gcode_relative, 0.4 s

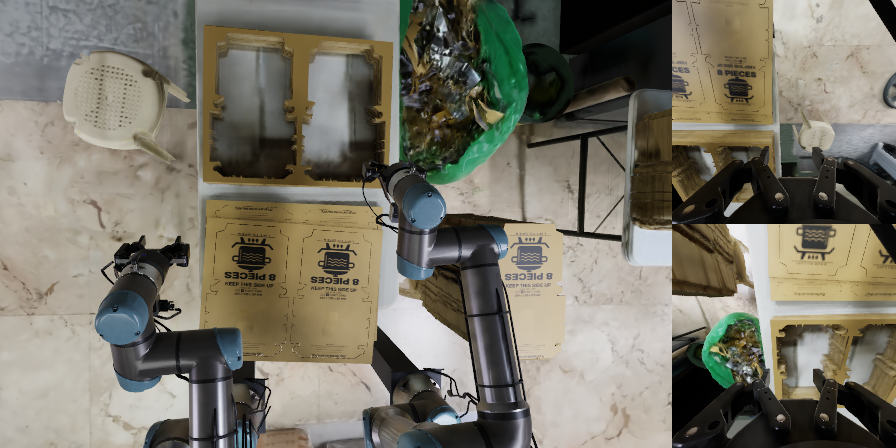R 693 -101 998, 34 -1 -94, 3 100 0, 71. L 514 417 1030, 34 -1 -94, 2 100 0, 70. Camera 604 196 2089, -5 -16 -99, 0 -99 16

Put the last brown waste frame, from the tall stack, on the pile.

T1 G91 G1 X0.8 Y0.2 Z-0.5 A0.0 B0.0 C0.0 S70.4
T2 G91 G1 X0.0 Y0.0 Z0.0 A0.0 B0.0 C0.0 S70.5
